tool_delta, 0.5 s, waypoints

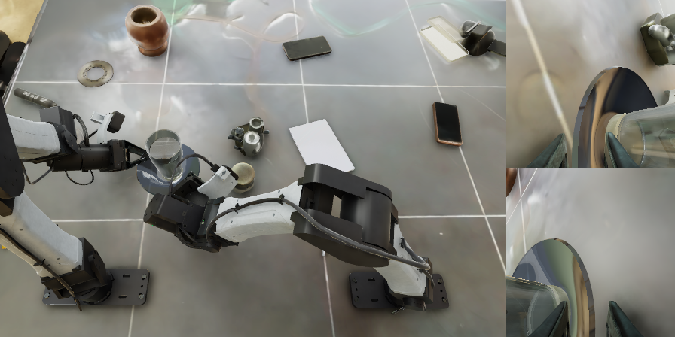R -106 693 323, -17 52 84, 65 70 -30, 26. L -232 690 382, 77 54 34, 63 -72 -28, 27. Camera 720, 4 89 46, 100 -4 0

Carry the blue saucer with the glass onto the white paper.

R498501501499499501499 L500498500501500501499
